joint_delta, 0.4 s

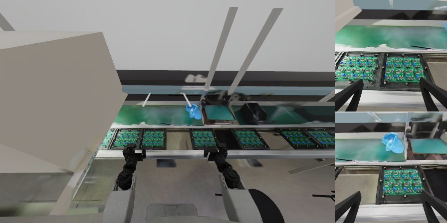R joints 30 -4 -3 125 -5 -25 0, 453 -251 213, 94 -1 -34, -1 -100 0, 89. L joints -30 2 4 -125 4 25 0, 449 255 209, 94 3 -35, 3 -100 1, 89. Torso joints -202. Base. Camera 159 58 827, 72 -1 -70, 0 -100 1

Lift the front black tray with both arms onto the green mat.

B517510501
